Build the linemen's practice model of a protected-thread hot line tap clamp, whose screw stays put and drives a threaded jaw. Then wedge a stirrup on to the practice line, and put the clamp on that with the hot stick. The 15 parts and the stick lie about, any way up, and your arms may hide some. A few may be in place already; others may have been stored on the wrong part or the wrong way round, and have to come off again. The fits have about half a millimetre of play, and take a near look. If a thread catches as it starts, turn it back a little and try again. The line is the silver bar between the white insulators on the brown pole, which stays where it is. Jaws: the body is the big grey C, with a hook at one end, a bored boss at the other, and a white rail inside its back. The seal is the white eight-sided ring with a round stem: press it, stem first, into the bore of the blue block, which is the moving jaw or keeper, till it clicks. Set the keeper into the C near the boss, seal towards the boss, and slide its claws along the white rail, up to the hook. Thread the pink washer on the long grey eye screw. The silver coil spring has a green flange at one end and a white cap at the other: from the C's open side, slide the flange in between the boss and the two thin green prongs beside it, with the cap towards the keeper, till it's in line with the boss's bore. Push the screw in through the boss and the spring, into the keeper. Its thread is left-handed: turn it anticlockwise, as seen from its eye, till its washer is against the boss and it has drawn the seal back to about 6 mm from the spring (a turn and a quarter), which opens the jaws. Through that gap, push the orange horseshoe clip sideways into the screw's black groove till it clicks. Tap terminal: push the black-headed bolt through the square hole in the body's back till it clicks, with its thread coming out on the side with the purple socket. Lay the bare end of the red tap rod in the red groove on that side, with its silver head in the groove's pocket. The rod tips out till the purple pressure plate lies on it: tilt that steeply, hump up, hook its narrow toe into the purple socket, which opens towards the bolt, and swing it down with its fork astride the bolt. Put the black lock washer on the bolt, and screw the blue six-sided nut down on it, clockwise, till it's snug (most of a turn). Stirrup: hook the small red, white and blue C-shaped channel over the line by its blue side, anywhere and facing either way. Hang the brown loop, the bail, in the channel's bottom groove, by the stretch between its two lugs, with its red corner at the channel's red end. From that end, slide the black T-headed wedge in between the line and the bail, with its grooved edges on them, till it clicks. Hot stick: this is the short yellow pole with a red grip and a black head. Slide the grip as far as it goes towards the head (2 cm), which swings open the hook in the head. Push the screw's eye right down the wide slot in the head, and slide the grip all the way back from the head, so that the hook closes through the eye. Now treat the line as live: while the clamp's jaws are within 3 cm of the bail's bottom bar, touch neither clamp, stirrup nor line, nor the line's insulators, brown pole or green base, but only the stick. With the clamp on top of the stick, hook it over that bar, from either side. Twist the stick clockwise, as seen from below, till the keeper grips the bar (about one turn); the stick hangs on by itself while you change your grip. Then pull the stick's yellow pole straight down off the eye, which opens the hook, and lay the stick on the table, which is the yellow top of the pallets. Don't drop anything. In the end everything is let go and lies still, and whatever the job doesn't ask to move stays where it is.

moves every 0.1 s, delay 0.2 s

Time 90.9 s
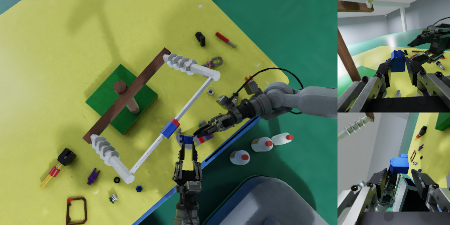C579 R515696271411500455488597523047e660656280 L510695266503503600599513496026e470641127

R507501503
R507501503
R507502502
R504502501e500493504
R502502500e499494504
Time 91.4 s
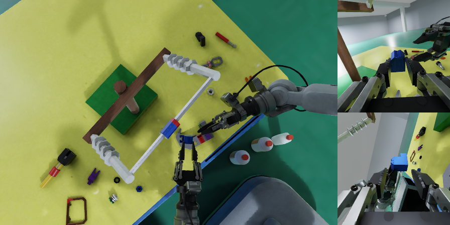C579 R519696273411500455488597523047e662653281 L510695266503503600599513496026e470641127

hold
hold
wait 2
R501502505508500499500
R503505509515499498500
R503503510518499498500
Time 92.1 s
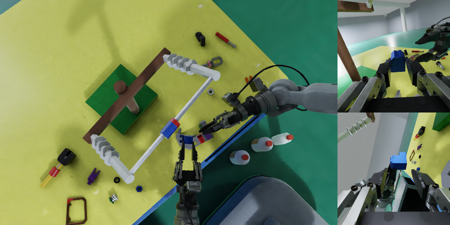C579 R520697273411501455489596525047e662651282 L510695266503503600599513496026e470641127

R502503509518499498500
R502502508517497498505
R502502509517497498505
R502503511518497498506
R503503509517496498500
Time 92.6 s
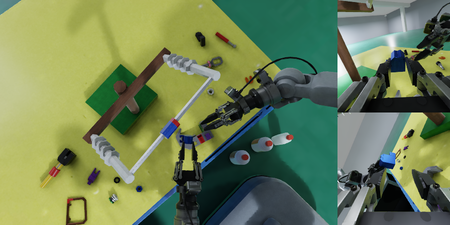C579 R521700279412520456492584554049e664645284 L510695266503503600599513496026e470641127

R502502509517495498500
R502503509517495498500
R502503509517494498500
R502504509517494497500
R502503510516493497500
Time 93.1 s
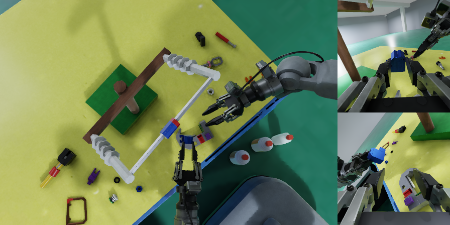C579 R523703284417537458490563577054e665640286 L510695266503503600599513496026e470641127

R502502509516493497500
R502503510516493497500
R502504509516492497500
R502504509515491497500
R501503508515491497500
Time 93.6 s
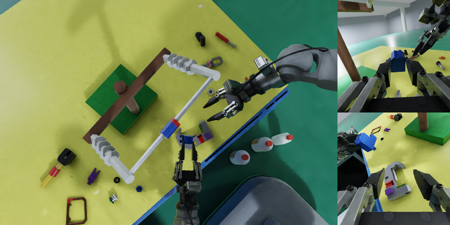C579 R525705290425555462482538591054e663636289 L510695266503503600599513496026e470641127

R501503509515490497500
R501503508514490497500
R500504509514490496500
R502505509514489496500
R501503509513489496500
